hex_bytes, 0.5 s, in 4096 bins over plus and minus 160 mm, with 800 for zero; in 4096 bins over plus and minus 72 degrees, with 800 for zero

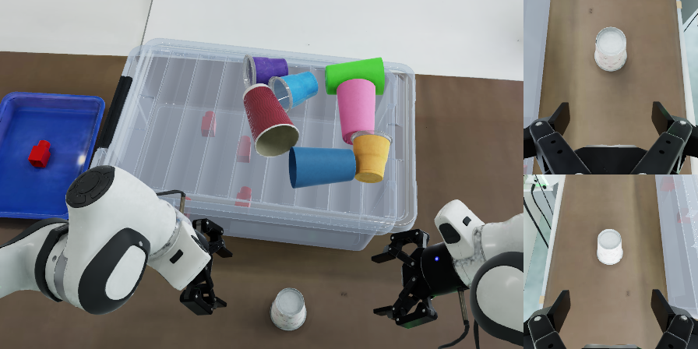R 194 848 284, -64 77 5, 7 0 100, 88. L -61 873 302, 44 90 -4, -9 -1 -100, 87. Camera 1033, 0 86 51, 100 0 0

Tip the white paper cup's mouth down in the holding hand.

done
